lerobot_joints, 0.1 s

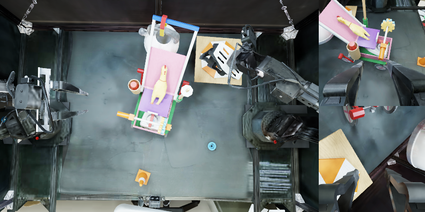R joints -41 -19 35 5 37 77, 229 -169 189, 35 47 -81, 38 72 58, 39. L joints 32 -49 36 -34 51 38, 60 199 334, 1 -87 -50, -100 -1 0, 36. Camera 11 3 855, 8 -1 -100, 1 -100 2
{"right_j1.pos": -40.9, "right_j2.pos": -18.9, "right_j3.pos": 34.7, "right_j4.pos": 4.5, "right_j5.pos": 37.5, "right_j6.pos": 77.2, "right_grip.pos": 64, "left_j1.pos": 31.7, "left_j2.pos": -48.8, "left_j3.pos": 36.0, "left_j4.pos": -33.6, "left_j5.pos": 51.2, "left_j6.pos": 38.2, "left_grip.pos": 60}

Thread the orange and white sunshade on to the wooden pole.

{"right_j1.pos": -41.6, "right_j2.pos": -13.6, "right_j3.pos": 29.0, "right_j4.pos": 2.3, "right_j5.pos": 44.7, "right_j6.pos": 95.7, "right_grip.pos": 66, "left_j1.pos": 31.7, "left_j2.pos": -48.8, "left_j3.pos": 36.0, "left_j4.pos": -33.6, "left_j5.pos": 51.2, "left_j6.pos": 38.2, "left_grip.pos": 60}
